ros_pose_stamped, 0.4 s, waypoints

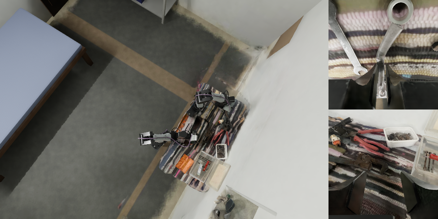R 220 10 159, 76 63 -16, 64 -77 0, 62. L 115 403 30, 13 6 -99, 22 -97 -3, 13. Camera 112 -297 1806, -17 16 -97, 68 73 0
right_pose: {position: {x: 0.2204, y: 0.0100, z: 0.1586}, orientation: {x: -0.716, y: -0.260, z: -0.610, w: 0.218}}
right_gripper: {position: 0.0620}
left_pose: {position: {x: 0.1152, y: 0.4026, z: 0.0303}, orientation: {x: -0.991, y: -0.111, z: -0.068, w: 0.020}}
left_gripper: {position: 0.0125}

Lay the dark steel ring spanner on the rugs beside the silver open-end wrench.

right_pose: {position: {x: 0.2150, y: 0.0050, z: 0.1440}, orientation: {x: -0.732, y: -0.268, z: -0.591, w: 0.209}}
left_pose: {position: {x: 0.1174, y: 0.3975, z: 0.0191}, orientation: {x: -0.991, y: -0.106, z: -0.080, w: 0.005}}
left_gripper: {position: 0.0000}
